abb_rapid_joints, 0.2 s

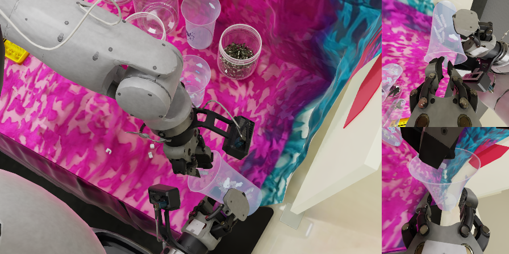R joints -106 -56 41 -108 -146 50 45, 300 -176 115, 99 -11 -12, 3 -61 79, 69. L joints -4 -79 19 -90 -10 -1 -47, 301 -101 155, -16 -40 -90, -94 -23 26, 7. Camera 136 -182 946, 28 15 -95, 48 -88 0
T_ROB_R: MoveAbsJ [-105.9,-55.7,41.0,-108.1,-145.7,50.4,45.3], vmax, fine, tool0;
T_ROB_R: g_MoveTo 69.1;
T_ROB_L: MoveAbsJ [-3.7,-79.4,19.2,-90.4,-9.8,-1.4,-47.3], vmax, fine, tool0;
T_ROB_L: g_MoveTo 6.8;

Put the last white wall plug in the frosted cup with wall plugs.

T_ROB_R: g_MoveTo 29.0;
T_ROB_L: MoveAbsJ [-3.1,-80.2,19.3,-89.5,-9.5,-1.3,-46.9], vmax, fine, tool0;
T_ROB_L: g_MoveTo 0.0;
